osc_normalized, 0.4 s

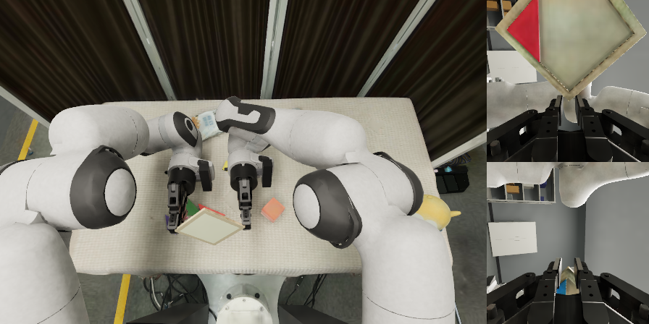R 318 -14 210, -94 -6 33, 33 2 94, 17. L 307 160 206, -94 -3 33, 33 2 94, 17. Camera 183 -17 866, 40 2 -92, 1 -100 -1

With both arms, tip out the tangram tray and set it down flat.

[-0.035, -0.197, 0.169, -0.008, 0.273, -0.001, 0.59, -0.039, -0.197, 0.174, -0.012, 0.258, 0.000, 0.60]
